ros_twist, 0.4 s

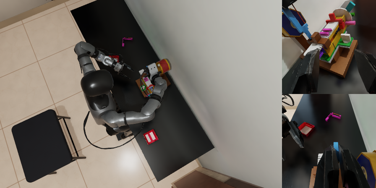R 328 83 218, -4 91 -42, 100 4 0, 6. L 224 118 149, 58 -77 -25, -80 -50 -34, 49. Camera 87 -322 1257, 12 25 -96, 90 -44 0

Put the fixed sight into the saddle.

right_twist: {linear: {x: 0.000, y: 0.001, z: -0.005}, angular: {x: 0.00, y: 0.00, z: 0.00}}
right_gripper: {position: 0.000}
left_twist: {linear: {x: 0.000, y: 0.000, z: 0.000}, angular: {x: 0.00, y: 0.00, z: 0.00}}
left_gripper: {position: 0.050}
